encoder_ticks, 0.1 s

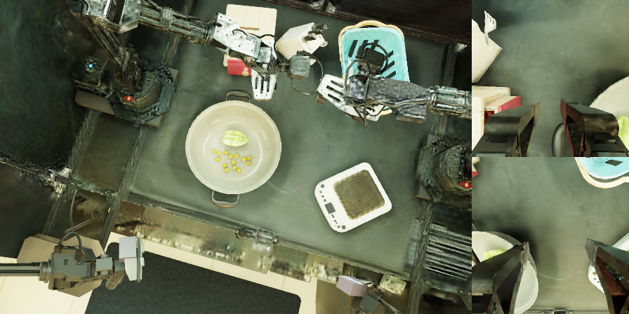R joints 2 0 6 -13 75 105, 27 -76 221, 22 13 -97, -16 -97 -17, 63. L joints 8 -2 25 8 52 -7, 77 97 142, 15 -24 -96, -98 -19 -10, 23. Camera -364 65 1088, 22 7 -97, 27 -96 -1
2069,2054,2118,1896,2905,3246,63,2140,2024,2330,2141,2638,1970,23

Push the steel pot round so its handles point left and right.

2134,2134,2004,1934,2927,3346,63,2135,2044,2298,2158,2675,1970,22
